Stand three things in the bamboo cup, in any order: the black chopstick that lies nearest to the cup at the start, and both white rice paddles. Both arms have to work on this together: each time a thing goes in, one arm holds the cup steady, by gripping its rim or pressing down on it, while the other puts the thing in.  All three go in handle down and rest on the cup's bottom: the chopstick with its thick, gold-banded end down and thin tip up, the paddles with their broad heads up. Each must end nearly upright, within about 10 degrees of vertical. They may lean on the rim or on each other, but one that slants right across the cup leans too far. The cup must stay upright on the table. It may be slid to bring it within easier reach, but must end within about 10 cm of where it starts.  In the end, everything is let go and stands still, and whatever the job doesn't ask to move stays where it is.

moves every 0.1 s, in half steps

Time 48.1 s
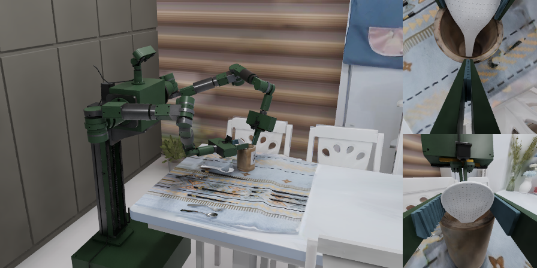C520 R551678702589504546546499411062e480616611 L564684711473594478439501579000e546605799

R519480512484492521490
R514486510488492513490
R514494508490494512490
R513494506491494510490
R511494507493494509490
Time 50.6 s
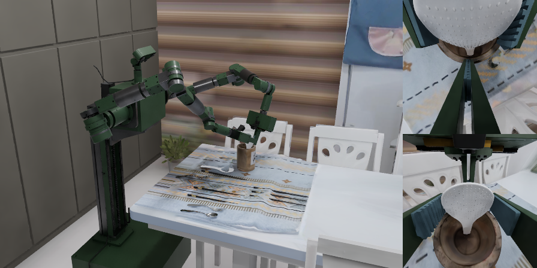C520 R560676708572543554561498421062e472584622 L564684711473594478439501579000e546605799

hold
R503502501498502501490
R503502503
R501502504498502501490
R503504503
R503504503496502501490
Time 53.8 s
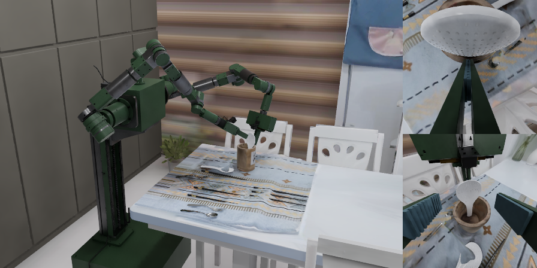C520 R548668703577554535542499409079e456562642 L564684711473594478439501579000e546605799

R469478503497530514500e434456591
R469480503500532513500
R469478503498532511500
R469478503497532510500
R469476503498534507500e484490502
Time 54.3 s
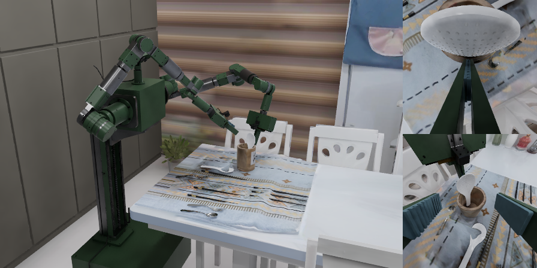C520 R538662704576564508511499401079e437553667 L564684711473594478439501579000e546605799

R467482502499534509500e508496476
R482490503502518506500
R496496501
hold
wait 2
R503506501501502502500e509504495
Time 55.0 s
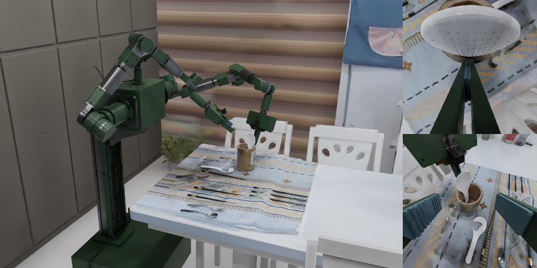C520 R535660704574567499499500400079e440554663 L564684711473594478439501579000e546605799

R504520500503506507500e533516479
R506540498508514516500e561532458
R504562494512520526500e585552441
R498582490513522534500e599572429
R487596483513526540500e602592424
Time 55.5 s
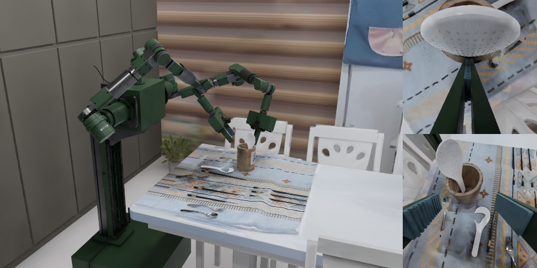C520 R536675702558581494482506402079e458566650 L564684711473594478439501579000e546605799

R475608477513526546500e599608422
R463612475511524552500e589618429
R454606474509522552500e572620437
R449594478509518546500e553608448
R456572484507514536500e535586461
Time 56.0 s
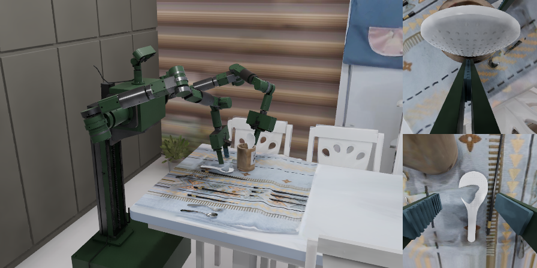C520 R525701696516598494461501408079e477593634 L564684711473594478439501579000e546605799

R471542492504508522500e519552478
R488516496501502508500e507520491
R497502499
hold
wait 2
R509506497502500499491
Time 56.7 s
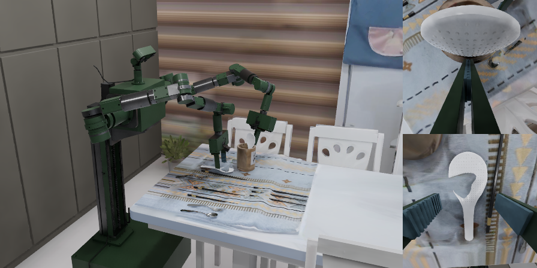C520 R522706695509599495460500409076e480600632 L564684711473594478439501579000e546605799

R517510494501500502491
R518510491
R512508493
R511508494e506522487
R513508495e506526487
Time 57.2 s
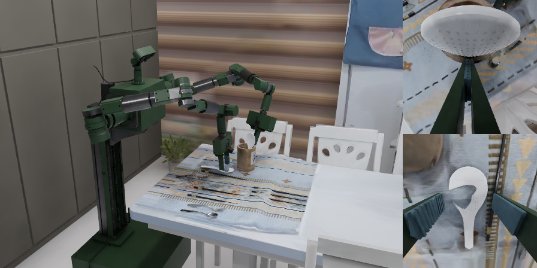C520 R527707693509599495460499409070e481604631 L564684711473594478439501579000e546605799

R511508496
R509506497
R509506495503500501500
R507506495
R506506498
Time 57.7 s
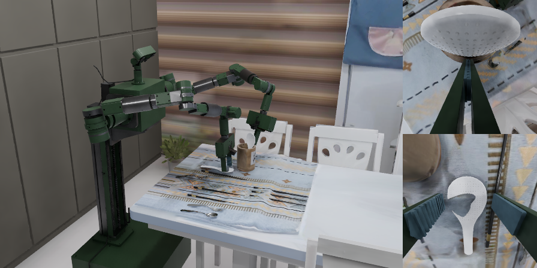C520 R529709692508600496459500409070e481607629 L564684711473594478439501579000e546605799

R504508499
R502508499e504522494
R502508499e504524494
R502508499
R502506499
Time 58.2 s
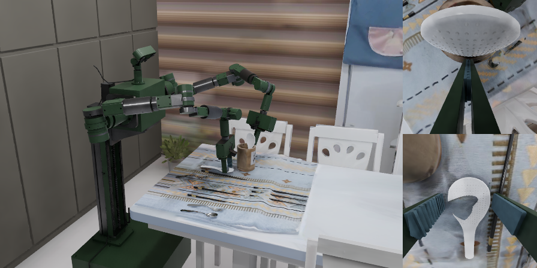C520 R530711692508600497460500408070e482611628 L564684711473594478439501579000e546605799

R502506499
R502504499
R500504500
R500504500
R500506500e502520495
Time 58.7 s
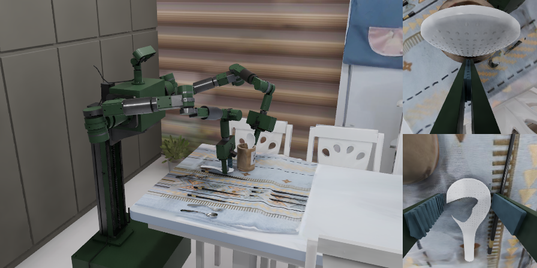C520 R530712692508600496460500408070e482612628 L564684711473594478439501579000e546605799

R500506500e504522494
R500506500
R500506500
R500506500
R500506500
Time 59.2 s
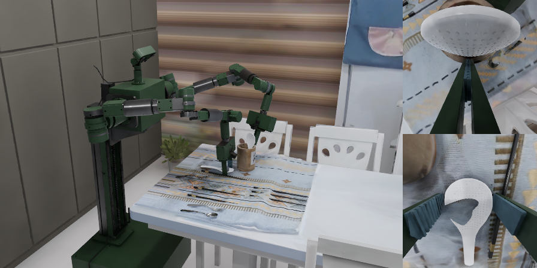C520 R530713692508600497460500408070e483615627 L564684711473594478439501579000e546605799

R500504500
hold
Re501512497
Re501512497
hold
hold
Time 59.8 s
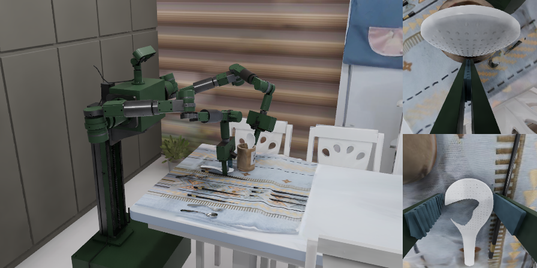C520 R530713692508600497460500408070e483616627 L564684711473594478439501579000e546605799

hold
R500502500500500500479
R500502500500500500479
R501500502500500500488
R500500500500500500488
R500502500500500500488
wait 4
R499486498501498497490
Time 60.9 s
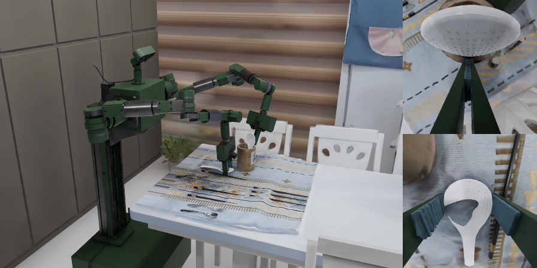C520 R530713692508600497460500408062e483615626 L564684711473594478439501579000e546605799

R499470498502496495490
R500450500505492490490
R500436500508490486490
R503434497509488479490
R507438497509484473490
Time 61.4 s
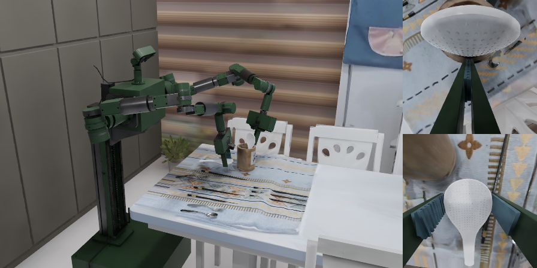C520 R530700692521598504470511405062e479605618 L564684711473594478439501579000e546605799

R510444498508484469490
R511448500507486467490
R514450503505484468490
R515452505505484468490
R517452506504486466490
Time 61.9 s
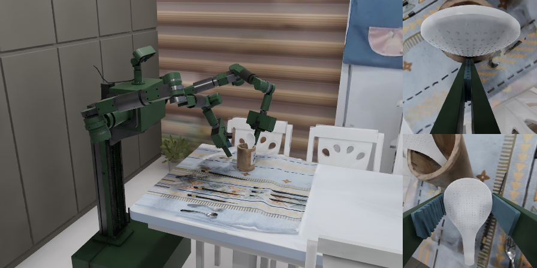C520 R534686693549586516490523403062e473594609 L564684711473594478439501579000e546605799

R517452506503486467490
R515452507503484467490
R515452505503484467490
R518452508503484469490
R521452511505484468490
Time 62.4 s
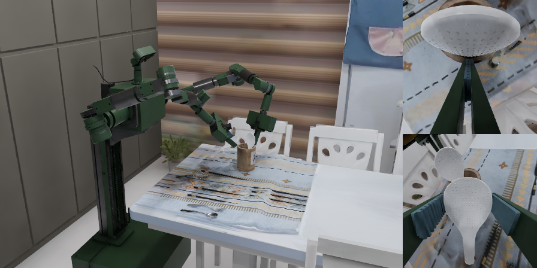C520 R539673696570567527512526404062e469588604 L564684711473594478439501579000e546605799

R519452512505486468490
R519454510503484467490
R519454512503484467490
R519454512503484469490
R517454511503484469490
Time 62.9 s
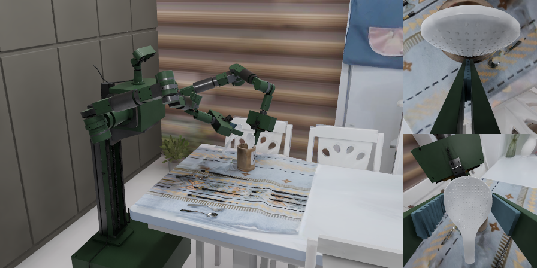C520 R544660699582541540534522408062e467592597 L564684711473594478439501579000e546605799

R516454509505484468490
R516454509505484468490
R515456505506486470490
R513456506506486470490
R513456506505486468490
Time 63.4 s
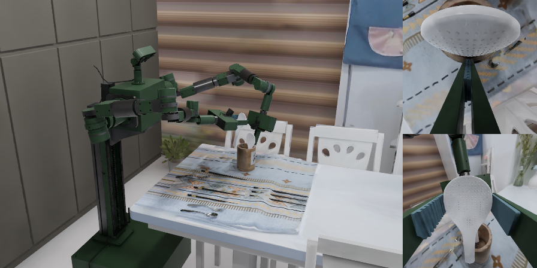C520 R548646701583513554552512416062e468606587 L564684711473594478439501579000e546605799

R511456507505486468490
R511458507505486468490
R513456506507488467490
R515458505507490467490
R508480504504494482490
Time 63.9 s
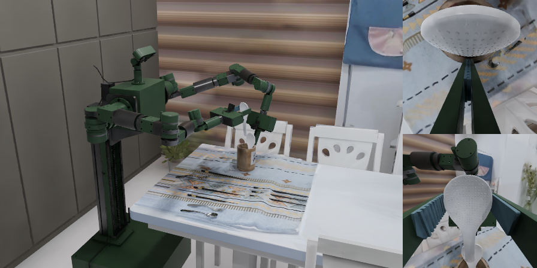C520 R551635704576487563564499423062e468625581 L564684711473594478439501579000e546605799

hold
hold
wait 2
R503510497e500500500
R510540492501504502490e503516503
R512578487499506503490e505538509
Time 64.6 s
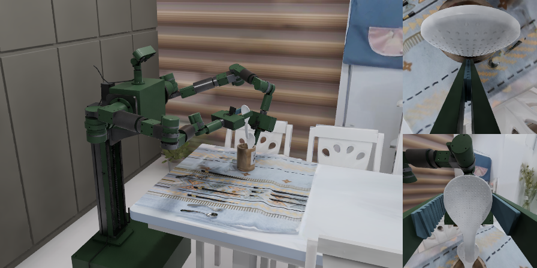C520 R553640702577486562562499422062e468630581 L564684711473594478439501579000e546605799

R510604486501506502490e506552511
R501614491e505560513
R489612498e503562514
R479600501502498499490e501556515
R477578507e500546513
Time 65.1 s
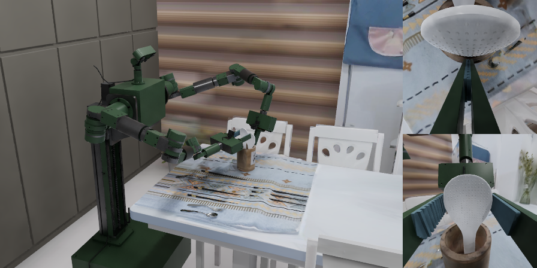C520 R551668700578485561561501421062e469644584 L564684711473594478439501579000e546605799

R483546506502498499490e501528508
R493518503e500510504
hold
hold
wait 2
R500504500
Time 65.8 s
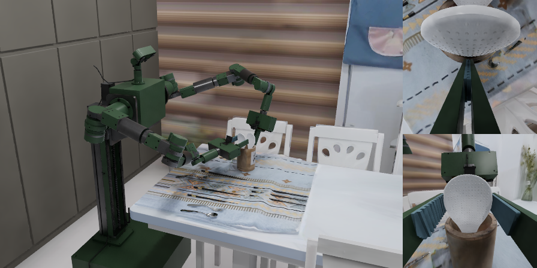C520 R549673701578485561562502422062e469648585 L564684711473594478439501579000e546605799

R499508498
R499508498
R500508500
R500508500
R499506498
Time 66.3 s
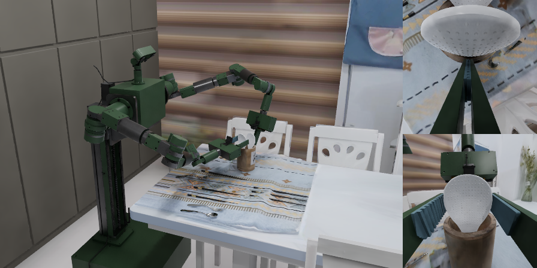C520 R549673700578484561562502422062e468649585 L564684711473594478439501579000e546605799

R499504498
R499506498
R502506499
R502506499
R499506498
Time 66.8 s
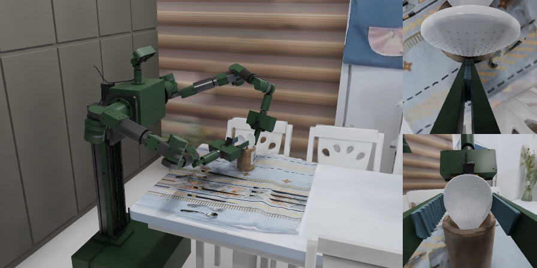C520 R549675700578484561562502422062e468650585 L564684711473594478439501579000e546605799

R497508499
R500506500
R500506500
R500504500
hold
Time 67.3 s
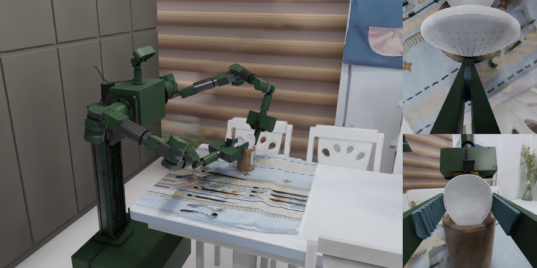C520 R549676700578484561562502422062e468651585 L564684711473594478439501579000e546605799

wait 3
R500504500
R500506500
R500506500
R500504500
hold
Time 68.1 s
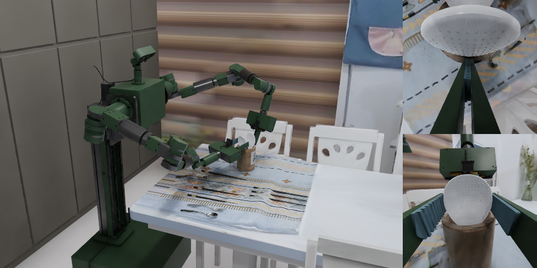C520 R550676700578483561562502422062e468652585 L564684711473594478439501579000e546605799

hold
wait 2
R500502500499500498518
R500502500499500498518
R499504498500500500510
hold
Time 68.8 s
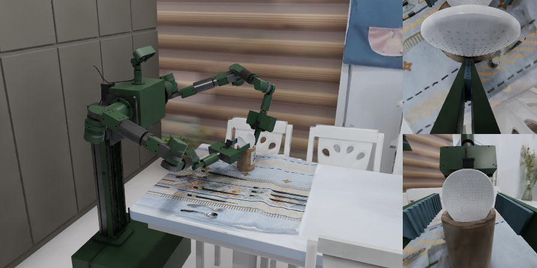C520 R549677700577484561562501422080e467651584 L564684711473594478439501579000e546605799

hold
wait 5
R471476479501500502500
R443454455
R457462452497504516500
R478472459497508531500
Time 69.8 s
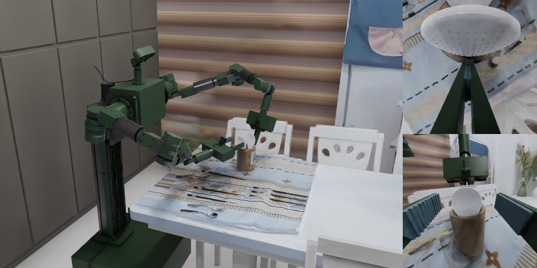C520 R541672692580492559560507420080e464641576 L564684711473594478439501579000e546605799

R486478467497510533500
R491480471497512531500
R492480473497512531500
R490480474499512530500
R490482474499512530500
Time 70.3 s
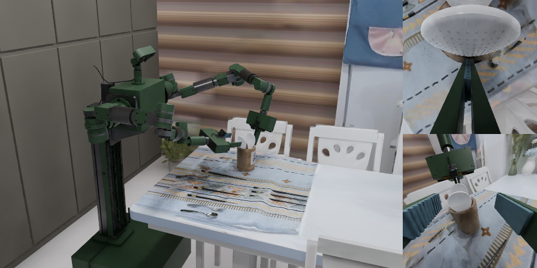C520 R538667684585519550546522414080e462613576 L564684711473594478439501579000e546605799

R492480473498514529500
R491480476498516529500
R491482476496516529500
R494486485497508516500
R499492496
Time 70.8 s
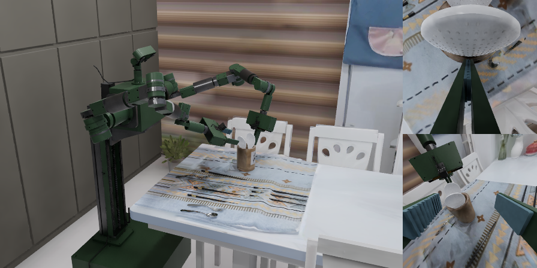C520 R536662679584537540531528409080e457590582 L564684711473594478439501579000e546605799

hold
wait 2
R504502499e503502501
R515508490499506503500e505504502
R528516479496512506500e510506509
R539526468493516509500e513508512
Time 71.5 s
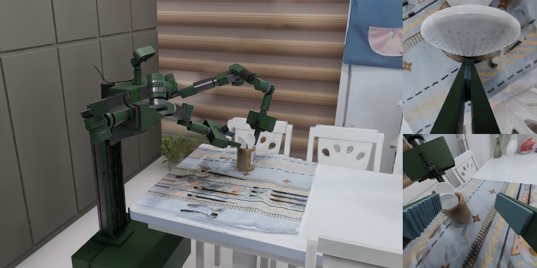C520 R540666675584541534525527407080e458591583 L564684711473594478439501579000e546605799

R547534459492522512500e518512515
R549540454493526515500e522516518
R546548451492526518500e523518521
R542554448489528523500e525520523
R535560451491528527500e527522526
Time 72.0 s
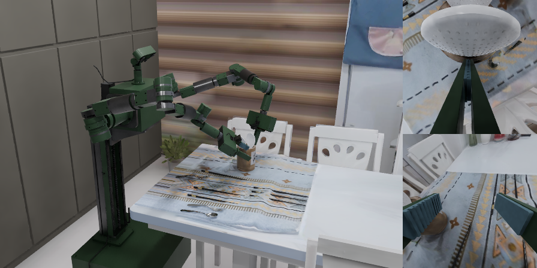C520 R553678661581558509496520402080e464595588 L564684711473594478439501579000e546605799

R524564457495528532500e528524528
R514564463494526536500e528526530
R504564475497524537500e527528533
R493562488501522538500e527528533
R484558502505518541500e525528533
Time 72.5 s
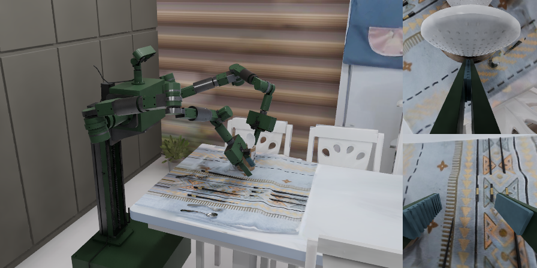C520 R554695654556582491469511405080e471602596 L564684711473594478439501579000e546605799

R478550515507514542500e523528534
R474542527511510541500e521526533
R471534536514508537500e519526529
R473526542517506534500e517524528
R476516545518504530500e514522525
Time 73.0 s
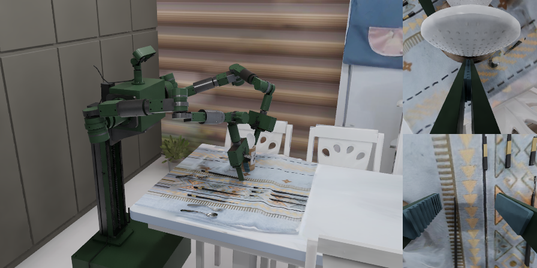C520 R547704662523597499459509409080e477609604 L564684711473594478439501579000e546605799

R479508546518502525500e513520523
R483504545517500522500e510516520
R487502535515500518500e509514518
R491500527511500513500e506510511
R495498515507500506500e503506507
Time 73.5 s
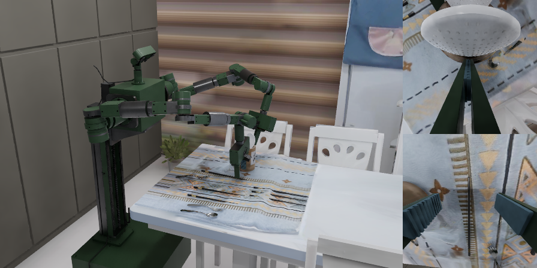C520 R544705671507599512457513411080e479613609 L564684711473594478439501579000e546605799

R498500505e501502502
hold
hold
hold
hold
R500508500496500501460
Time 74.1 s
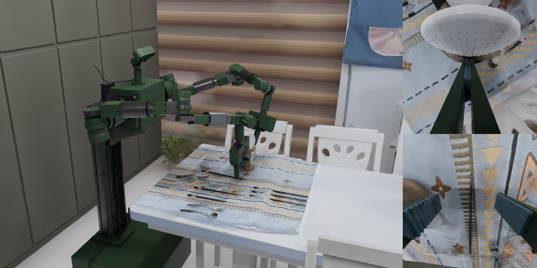C520 R544705672506599512457514411071e479613610 L564684711473594478439501579000e546605799

R500514500493500503460
R499514503493500503460
R499514503493500503474
R498512501494500502491
R498508501497500503500
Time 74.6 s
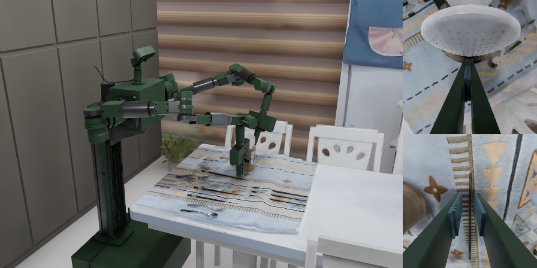C520 R543708672504600507457508410018e481614614 L564684711473594478439501579000e546605799

R499506498
R500508500
R500508500
R500508500498500501500
R500508500
